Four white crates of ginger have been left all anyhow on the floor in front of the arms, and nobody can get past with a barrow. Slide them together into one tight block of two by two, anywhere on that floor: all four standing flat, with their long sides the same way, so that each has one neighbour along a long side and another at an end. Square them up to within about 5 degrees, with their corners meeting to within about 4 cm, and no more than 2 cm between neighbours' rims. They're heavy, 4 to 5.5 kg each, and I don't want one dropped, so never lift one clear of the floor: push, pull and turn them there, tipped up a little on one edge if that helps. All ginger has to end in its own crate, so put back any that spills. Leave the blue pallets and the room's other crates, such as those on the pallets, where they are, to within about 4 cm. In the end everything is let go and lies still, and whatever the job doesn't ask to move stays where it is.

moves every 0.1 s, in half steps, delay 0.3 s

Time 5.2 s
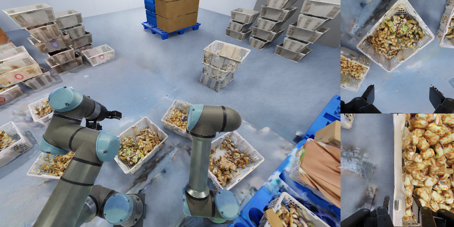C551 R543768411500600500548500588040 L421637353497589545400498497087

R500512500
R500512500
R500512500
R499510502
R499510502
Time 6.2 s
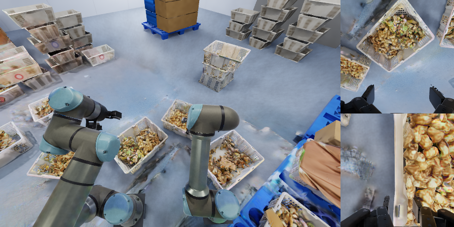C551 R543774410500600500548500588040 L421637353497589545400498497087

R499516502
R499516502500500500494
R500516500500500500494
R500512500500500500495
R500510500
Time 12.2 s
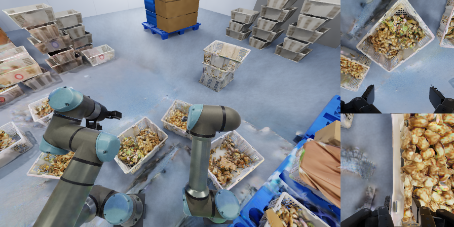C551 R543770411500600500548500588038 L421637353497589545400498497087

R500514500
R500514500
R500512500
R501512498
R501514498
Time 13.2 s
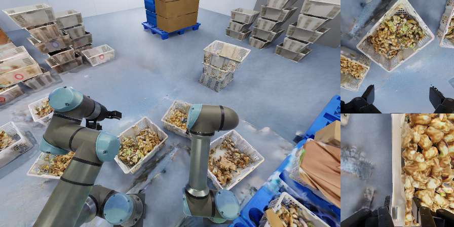C551 R543775411500600500548500588038 L421637353497589545400498497087

R500510500
R500508500
R500508500
R501508498
R501508498
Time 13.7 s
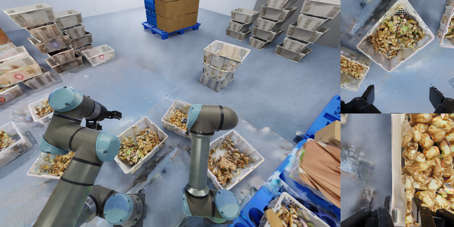C551 R543776411500600500548500588038 L421637353497589545400498497087

R501508498
R501510498
R501508498
R500506500
R500506500
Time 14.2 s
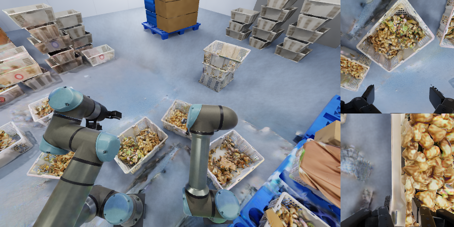C551 R543778411500600500548500588038 L421637353497589545400498497087

R500508500
R501508498
R501508498
R500504500
R501504498500500500491
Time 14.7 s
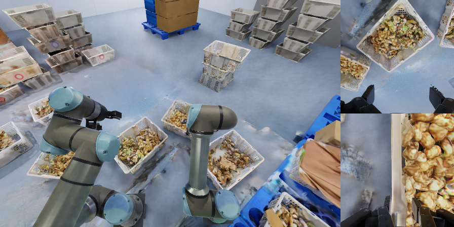C551 R543779411500600500548500588038 L421637353497589545400498497087

R500502500500500500491
R501502498500500500492
hold
hold
hold
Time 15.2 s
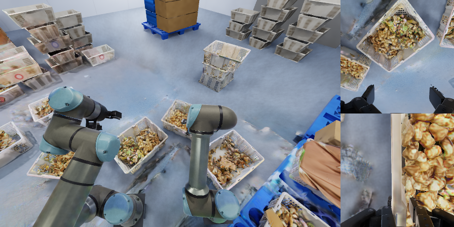C551 R543780411500600500548500588029 L421637353497589545400498497087

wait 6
R500500500500500500492
R500500500500500500492
R500498500500500500488
hold
R499498502500500500492
R501496503
R501494503503500499491
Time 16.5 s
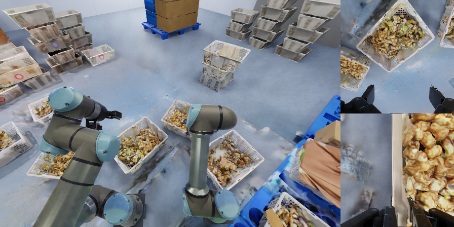C551 R543780410500600499548501588017 L421637353497589545400498497087

R499494502503500499491
R499494502501500498485
R499494502500500500485
R499494502500500500485
R499494504
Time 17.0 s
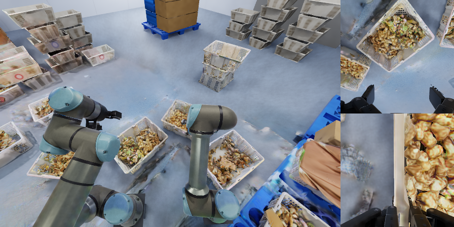C551 R543780410500600500548500588016 L421637353497589545400498497087

R499494504
R499494504
R499494504
R499494502
R499494502
R501494504
R499490504
R499486504
R500486506
R500486506
R500488506
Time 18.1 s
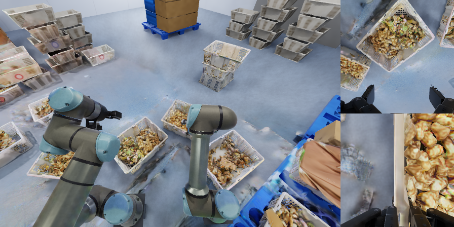C551 R543779410500600500548500588016 L421637353497589545400498497087

R500486506
R500486506
R500486506
R500486506
R502486507
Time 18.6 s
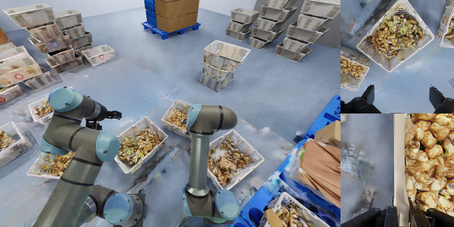C551 R543778410500600499548500588016 L421637353497589545400498497087

R502486507
R502486507
R502486507
R500486506
R500488506
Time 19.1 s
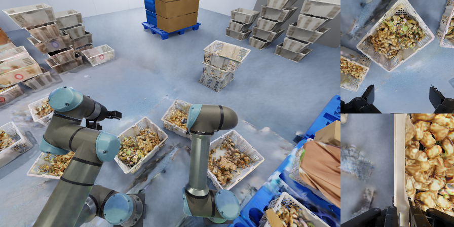C551 R543777410500600499548501588015 L421637353497589545400498497087

R500486506
R501486509
R501486509
R502488507
R500490506
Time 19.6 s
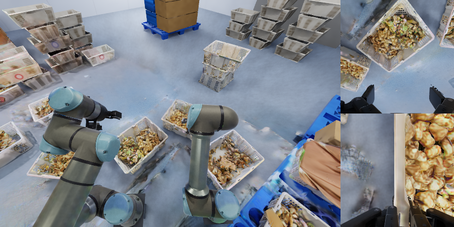C551 R543776411500600499548501588015 L421637353497589545400498497087

R500490506
R500492506
R500492506
R500494506
R501494504
R499496504
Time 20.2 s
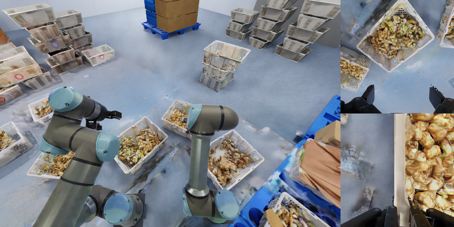C551 R543775411500600499548500588015 L421637353497589545400498497087

R499496504
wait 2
R499498502
R502498501
R504500499
R505500497
R508500496
R509498497
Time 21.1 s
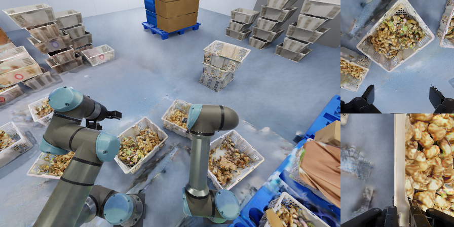C551 R544775411500600500548500588015 L421637353497589545400498497087

R511498497
R511498497500498500490
R514500496
R516498497500496500490
R516498497
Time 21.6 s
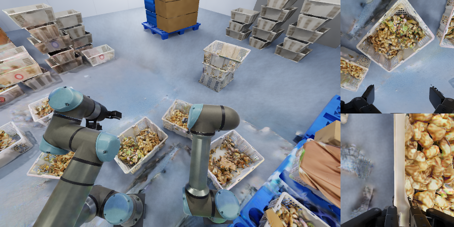C551 R545775411500600500548500588015 L421637353497589545400498497087

R518498497501496498490
R518500497
R518500497501496498490
R518498497500496500490
R518498497
